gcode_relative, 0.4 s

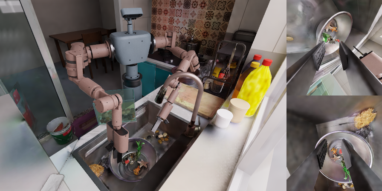R 644 -375 8, 20 -16 -97, -96 -22 -17, 30. L 561 -105 3, 26 -72 -65, 66 -36 66, 30. Camera 1101 -463 706, -73 38 -56, 46 89 0

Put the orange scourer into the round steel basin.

T1 G91 G1 X-5.8 Y-7.3 Z-9.5 A-0.1 B0.9 C-2.2 S31.1
T2 G91 G1 X0.0 Y0.0 Z0.0 A0.0 B0.0 C0.0 S29.2
